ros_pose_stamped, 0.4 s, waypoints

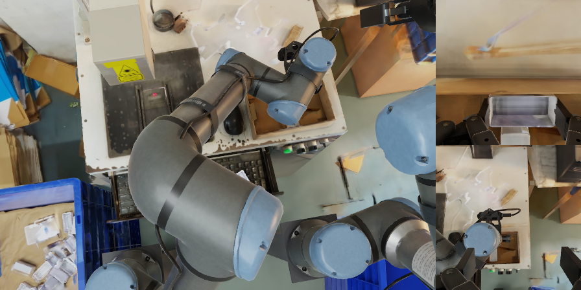R 382 -336 502, 47 -1 -88, 1 -100 2, 87. L 440 -270 30, 9 -1 -100, 3 -100 1, 65. Camera 78 8 1013, 25 -4 -97, -17 -99 0
right_pose: {position: {x: 0.3819, y: -0.3361, z: 0.5016}, orientation: {x: 0.971, y: 0.008, z: 0.240, w: 0.006}}
right_gripper: {position: 0.0875}
left_pose: {position: {x: 0.4396, y: -0.2705, z: 0.0305}, orientation: {x: 0.999, y: 0.015, z: 0.043, w: 0.004}}
left_gripper: {position: 0.0652}

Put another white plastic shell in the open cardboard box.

right_pose: {position: {x: 0.3818, y: -0.3360, z: 0.5018}, orientation: {x: 0.971, y: 0.008, z: 0.241, w: 0.006}}
left_pose: {position: {x: 0.4396, y: -0.2705, z: 0.0251}, orientation: {x: 0.999, y: 0.014, z: 0.043, w: 0.004}}
left_gripper: {position: 0.0298}
